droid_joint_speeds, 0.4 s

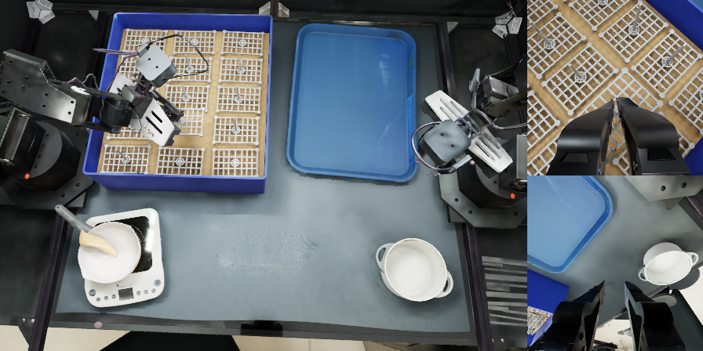R joints -10 -43 46 17 72 -47, -34 -274 190, -23 29 -93, -78 -62 0, 23. L joints -5 -25 52 39 45 -77, 77 180 138, 41 -41 -81, -69 -72 2, 1. Camera -277 -1 813, 32 1 -95, 4 -100 0

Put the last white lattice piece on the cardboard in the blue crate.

[0.00, 0.00, 0.00, 0.00, 0.00, 0.00, 0.55, 0.01, 0.01, 0.01, 0.01, -0.02, -0.01, 1.00]
